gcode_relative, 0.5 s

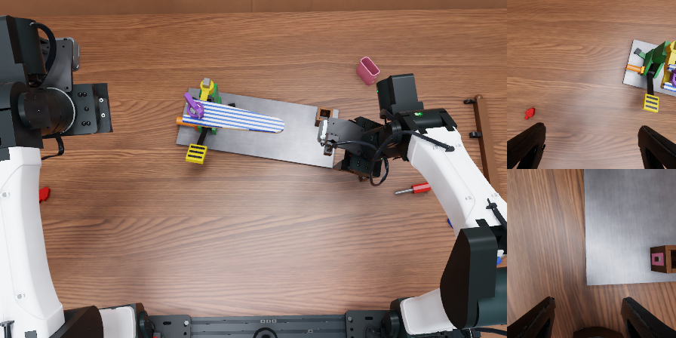R 333 -153 102, 17 41 -89, 97 -21 9, 52. L 331 286 323, 48 3 -88, 6 -100 0, 69. Camera 27 32 912, 33 -1 -95, -2 -100 0

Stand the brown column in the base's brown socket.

T1 G91 G1 X-0.4 Y-6.1 Z1.8 A6.2 B-1.6 C0.3 S51.1
T2 G91 G1 X0.0 Y0.0 Z0.0 A0.0 B0.0 C0.0 S70.0
